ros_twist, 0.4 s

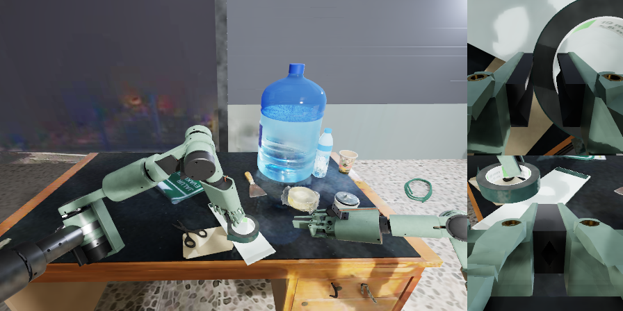R 573 -181 109, 44 81 -40, 88 -47 1, 0. L 613 11 76, 28 -20 -94, -57 -82 1, 15. Base. Camera 97 -1 568, 89 1 -46, 2 -100 0

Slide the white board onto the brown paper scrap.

right_twist: {linear: {x: 0.000, y: 0.000, z: 0.000}, angular: {x: 0.00, y: 0.00, z: 0.00}}
right_gripper: {position: 0.000}
left_twist: {linear: {x: 0.000, y: -0.003, z: -0.039}, angular: {x: -0.01, y: 0.00, z: -0.01}}
left_gripper: {position: 0.000}
cmd_vel: {linear: {x: 0.000, y: 0.000}, angular: {z: 0.000}}
